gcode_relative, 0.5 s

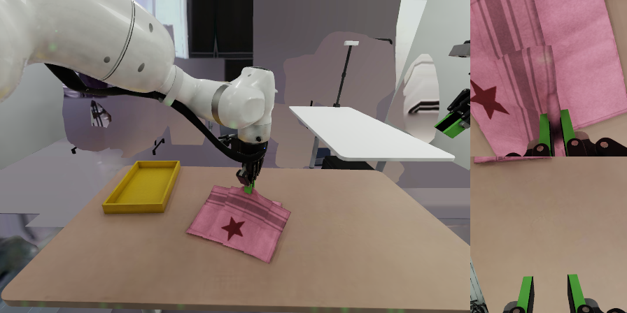R 416 -446 344, 17 44 -88, 93 -36 0, 35. L 494 4 117, 0 1 -100, 84 -54 0, 12. Camera -46 64 498, 89 -2 -45, -1 -100 2

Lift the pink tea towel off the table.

T1 G91 G1 X0.0 Y0.0 Z0.0 A0.0 B0.0 C0.0 S35.6
T2 G91 G1 X-24.2 Y-33.2 Z131.2 A-1.2 B-0.8 C-13.7 S0.0
